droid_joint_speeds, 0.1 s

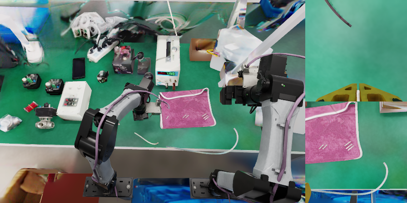R joints -13 78 98 -84 -6 -11, 277 -275 308, 46 0 -89, -1 -100 -1, 94. L joints -24 103 72 -54 -3 57, 318 101 69, 11 0 -99, -98 -17 -11, 2. Camera -86 35 887, 51 1 -86, 1 -100 0

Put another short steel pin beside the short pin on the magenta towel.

[0.00, 0.00, 0.00, 0.00, 0.00, 0.00, 0.00, -0.30, 0.42, 0.56, -0.27, 0.04, -0.90, 1.00]
